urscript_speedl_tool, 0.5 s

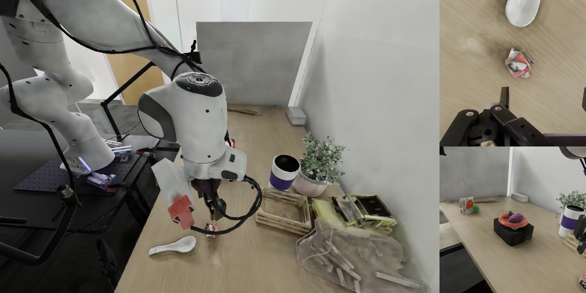R -35 413 250, -2 100 2, -53 -2 85, 73. Camera 539, 0 62 78, 100 0 0

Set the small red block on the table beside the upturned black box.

speedl(in_tool([0.001, -0.001, 0.000, 0.00, 0.00, 0.00]), a=5)
rq_move(42)
